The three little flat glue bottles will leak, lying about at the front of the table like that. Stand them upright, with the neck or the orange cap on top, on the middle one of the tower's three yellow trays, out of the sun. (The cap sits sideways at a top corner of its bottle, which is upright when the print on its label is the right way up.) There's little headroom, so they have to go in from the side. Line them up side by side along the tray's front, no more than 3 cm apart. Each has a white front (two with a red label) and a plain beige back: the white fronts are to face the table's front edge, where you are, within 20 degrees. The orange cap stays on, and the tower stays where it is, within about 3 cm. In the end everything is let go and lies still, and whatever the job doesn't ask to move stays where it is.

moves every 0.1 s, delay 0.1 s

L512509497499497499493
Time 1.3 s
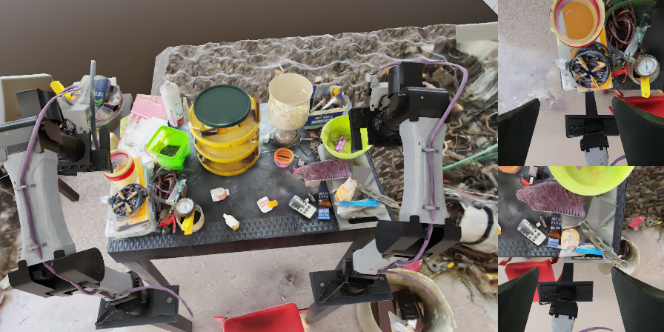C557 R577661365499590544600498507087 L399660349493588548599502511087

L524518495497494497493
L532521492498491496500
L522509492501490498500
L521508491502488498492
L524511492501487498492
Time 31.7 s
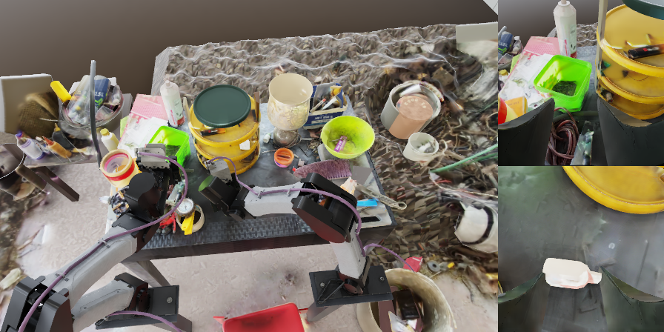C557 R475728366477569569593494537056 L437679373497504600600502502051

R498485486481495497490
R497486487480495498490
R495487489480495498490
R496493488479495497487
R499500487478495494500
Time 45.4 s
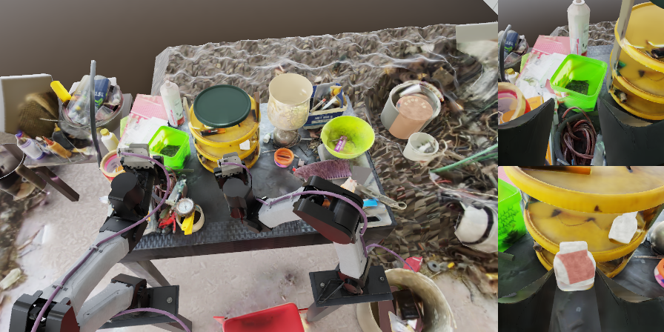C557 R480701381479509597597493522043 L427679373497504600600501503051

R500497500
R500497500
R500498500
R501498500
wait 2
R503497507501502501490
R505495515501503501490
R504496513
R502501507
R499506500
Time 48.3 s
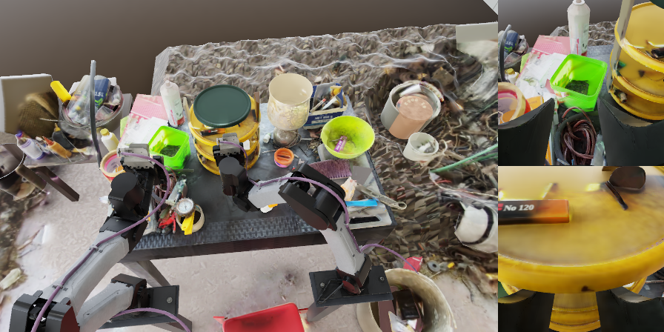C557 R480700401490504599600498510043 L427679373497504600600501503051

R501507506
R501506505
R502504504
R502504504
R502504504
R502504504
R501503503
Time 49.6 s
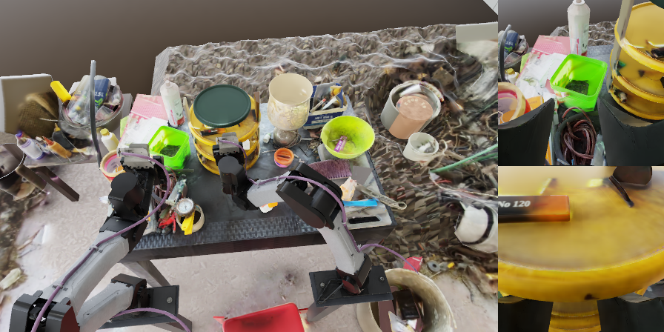C557 R480702403491504599600497509044 L427679373497504600600502503051

R501500501500501500508 L529512497497519514500
L535515496497522516500
R500498488500499500500 L538517495496524518500
R499496478499497499500 L540520494495525519500
R501495463499494498500 L539519494496524518500
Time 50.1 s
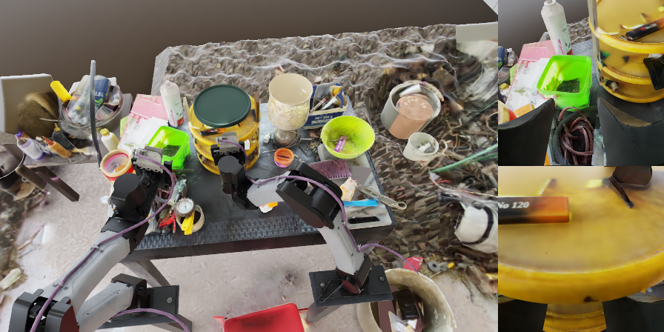C557 R480703403491505599600497509054 L436683372518509598596520481051

R504492452499492498500 L537516495497524517500
R501490455499492498500 L530512496498519513500
R509483460500493499500 L531510496498520513505
R519480462500494499500 L533507496499521513505
R518482469500495500500 L529503497500518511500
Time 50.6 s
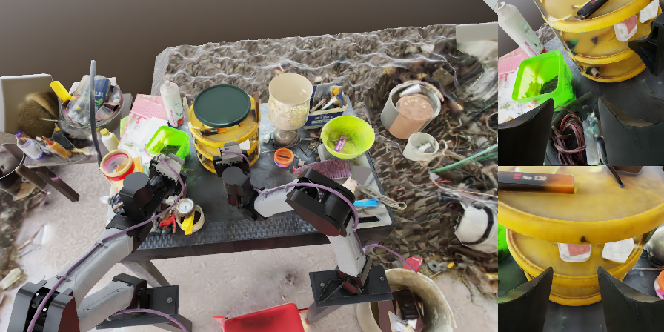C557 R483700391485507599599495516054 L444690370536519592585533460054

R521480475500496500500 L528496499501517510500
R528482479499497499500 L528494500502517509500
R534480481499497499500 L529495500502517509500
R535475482500497500500 L530497499501518510500
R538477484 L530497498501518510500
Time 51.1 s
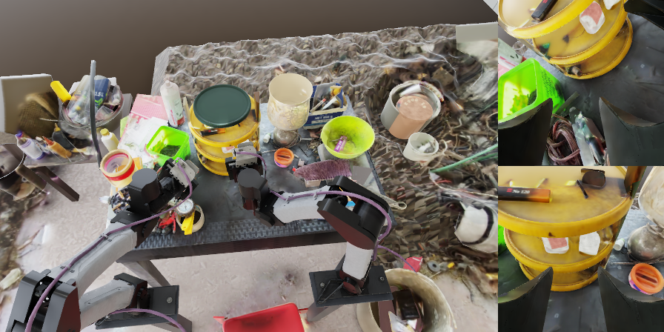C557 R493691384483507598598494518054 L452694368549528583571542444055

R538480484 L530495499502518510500
R537481484 L530495499502518510500
R537482484500497500500 L530496499502519510500
R536482484500497500500 L529496499502519510500
R535484484500497499500 L529497499502519509505
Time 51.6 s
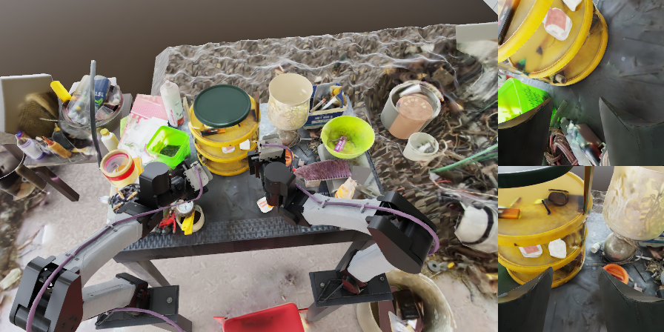C557 R509680380483507598598496517054 L460698367559538571552549430055

R535485485500496499500 L530496498502518509505
R534486485500496499500 L530497498501518509500
R534486485500496499500 L530497498501518509500
R532487484500496499500 L530497499502518509500
R531488485500496499500 L530497499502518508500
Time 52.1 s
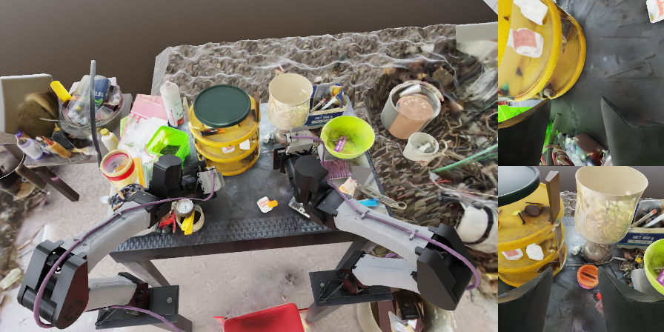C557 R525669377484506599599496516054 L467701366565550557530552420060

R530489485499495498500 L530497499502519508500
R529487486499495499500 L529498498501519508500
R527482487501495500500 L530498498502519508500
R513482490503494501500 L533499498501520509500
R501486493503494501500 L536501497501522511500
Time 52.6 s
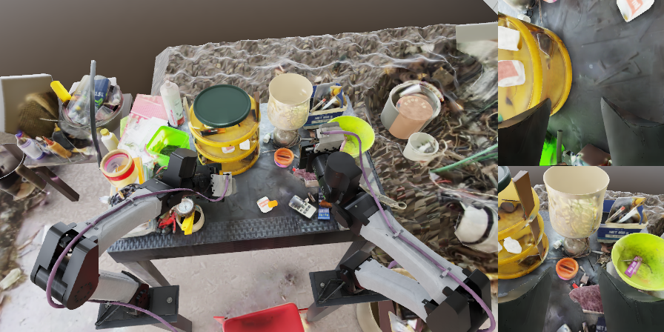C557 R542664373486509599599495515054 L475704365567561542506552415060

R494495495501494500500 L538502497501524512500
R494499495501496499500 L539502497501525512500
R496499496501497500500 L539503498501525512505
R496498496 L539503498501525511505
R497499496 L539504498501525511500
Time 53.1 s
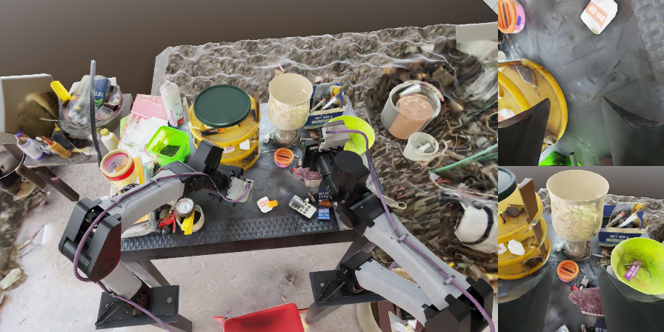C557 R541662373482508598598496518054 L487709362561577518469544416064

R498499497 L538505498501525511500
R499501498 L538505498501525512500
R499503499 L537507499501524512500
R499503499 L537508500502524512500
R499503499 L536509500502523512500
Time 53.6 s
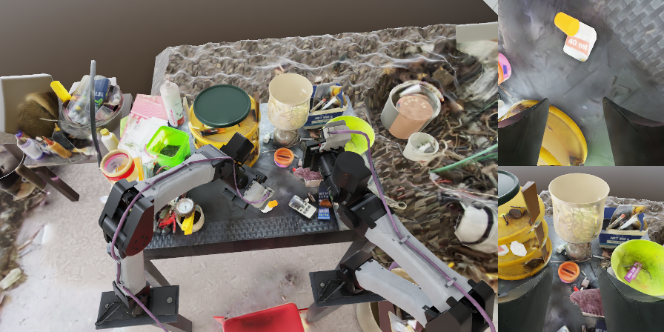C557 R542661372482507598598496519054 L498713360548587499440532427064

R499503500 L534510499501523512505
R500503500 L532511500501521511505
R500504500 L525509501502516507500
R500504500 L517511501501511504500
R500503500 L509512499500507504500
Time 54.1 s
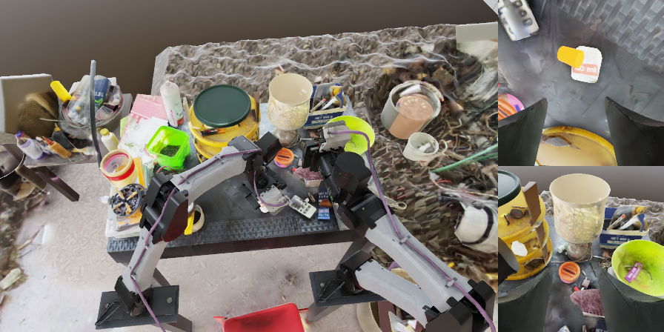C557 R541661372481507598598496519054 L508717360533594487420520444068

R500503500 L507513499499504503500
R500503500 L506514497498503503500
R500503500 L506513495498503503500
R500502500 L507512495498503502500
L508511495498503502500
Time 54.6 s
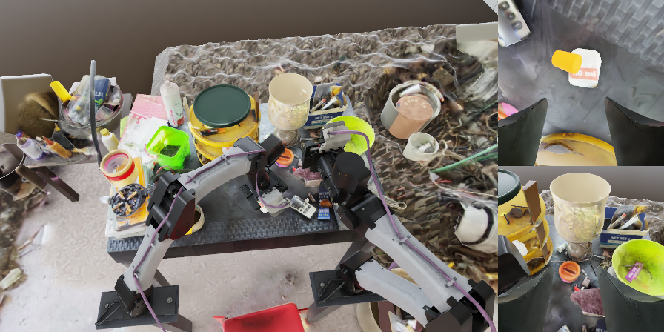C557 R541661372481507598598496519054 L508721361528595486417517446068

L507511496497503502500
L507509496498502502500
L507506496
L507504496
L507503496
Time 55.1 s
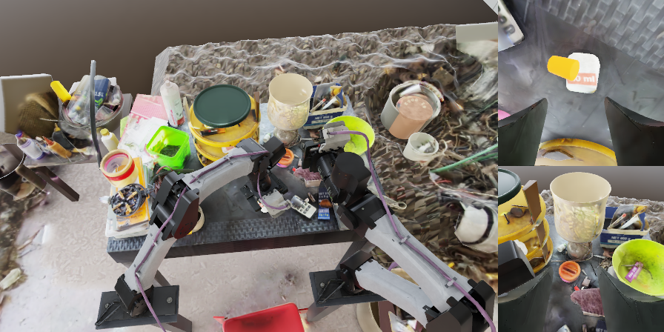C557 R541661372481507598598496519054 L508723361526595484417514447068

L507503496
L506503496
L505503496
L503502497
hold
hold
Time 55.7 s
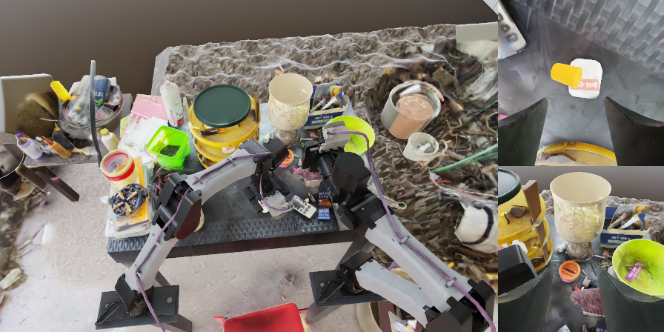C557 R541661372481507598598496519054 L510724360526595483416513448068

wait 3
L498509497498503501500
L497518495497505503500
L497521495497505503500
L497521495497503503500
L497512496498502502495
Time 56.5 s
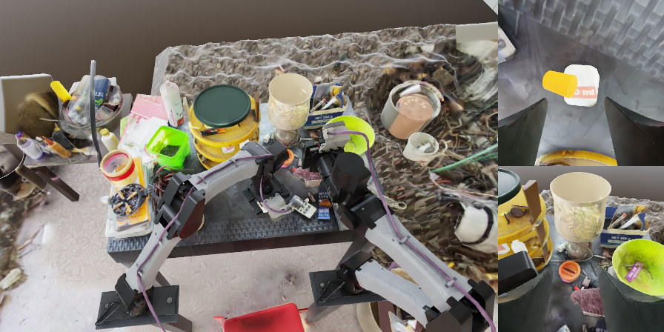C557 R541661372481507598598496519054 L509728359523595480414510450068

L497508496498502501495
L497506497
L498506497
L498506497
L497505497
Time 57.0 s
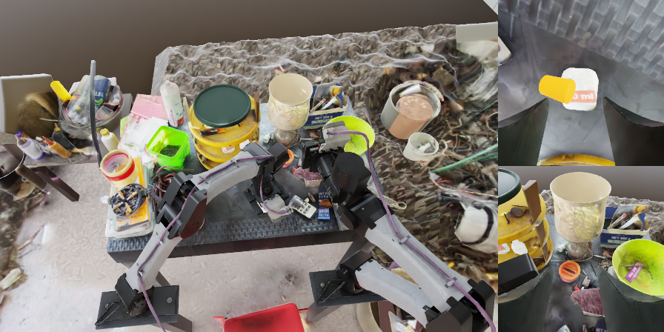C557 R541661372481507598598496519054 L509729359522595480414509450064

L497505496498501501495
L497505496498500501495
L498503498
L499502498
hold
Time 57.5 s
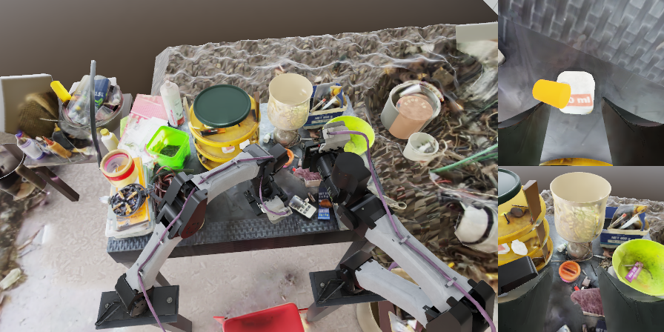C557 R541661372481507598598496519054 L509731358521595478413508451060

hold
L500500500500500500494
L500500500500500500494
hold
hold
